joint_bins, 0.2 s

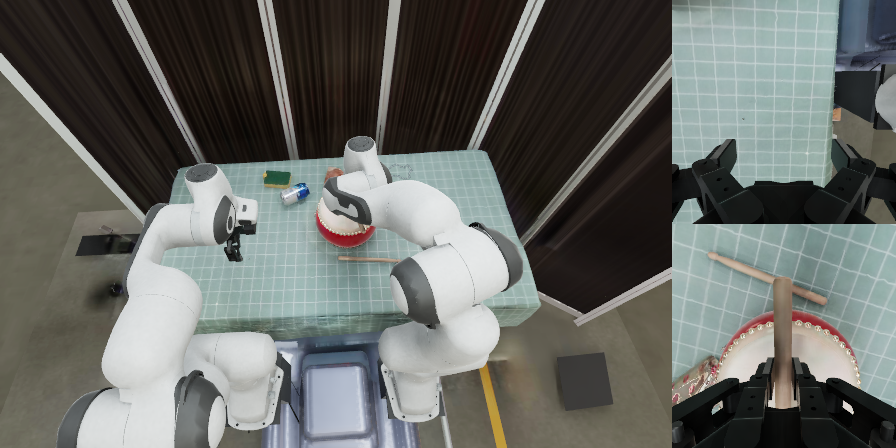R joints -1 -4 18 -135 2 132 135, 472 -104 218, 0 1 -100, -27 96 1, 16. L joints 0 -40 0 -154 0 112 45, 321 253 297, -4 0 -100, -100 -1 4, 85. Camera -151 -34 1202, 51 0 -86, -4 -100 -2

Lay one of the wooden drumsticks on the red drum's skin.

131 139 131 138 125 128 153 1 128 128 128 128 128 128 128 255
